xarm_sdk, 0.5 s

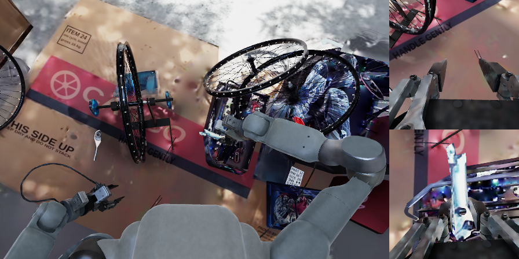R 453 -115 180, 14 35 -93, 94 -34 1, 27. L 211 289 220, 36 -53 -77, -83 -56 0, 50. Camera 73 -6 1461, 31 0 -95, 1 -100 0
right.set_servo_cartesian([453.4, -115.0, 179.8, 179.4, -21.8, 70.2])
right.set_gripper_position(227)
left.set_servo_cartesian([210.8, 288.7, 219.5, -179.7, -39.8, -56.2])
left.set_gripper_position(418)

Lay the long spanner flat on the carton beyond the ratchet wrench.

right.set_servo_cartesian([320.3, -81.5, 188.6, 180.1, -22.3, 80.9])
right.set_gripper_position(0)
left.set_servo_cartesian([210.1, 212.7, 218.8, -179.9, -39.7, -66.2])
left.set_gripper_position(422)
